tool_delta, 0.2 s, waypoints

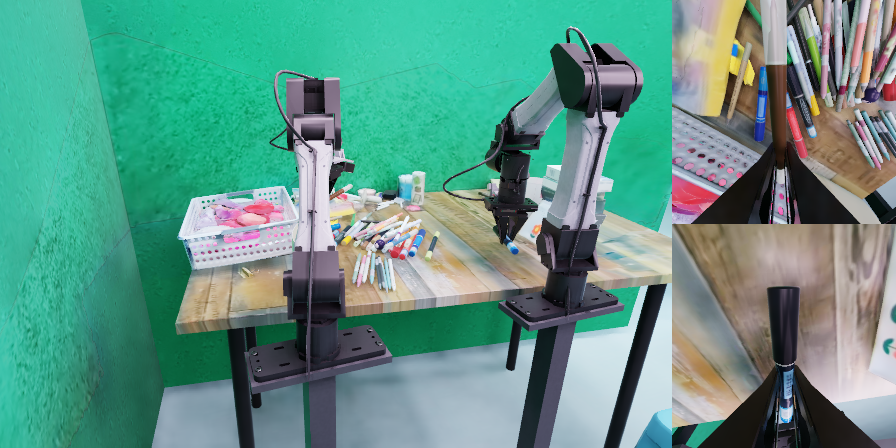R 390 375 920, -1 100 -3, 100 0 -8, 15. L -35 314 1023, 8 99 10, 73 2 -68, 12. Camera 421, 0 35 94, 100 1 0

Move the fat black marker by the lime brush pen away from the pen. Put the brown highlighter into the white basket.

R501524502500502464485 L461491428500514487488
